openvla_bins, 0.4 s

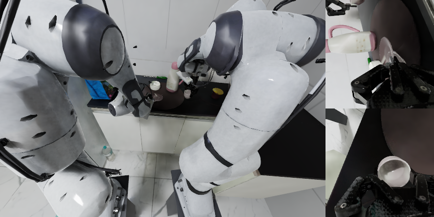R 197 -114 871, -7 71 70, -45 -65 61, 66. L -74 -65 843, 52 -21 83, -32 85 42, 4. Camera 611, 7 -70 -71

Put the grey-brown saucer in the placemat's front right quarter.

128 128 128 128 128 128 73 166 122 136 121 135 141 0
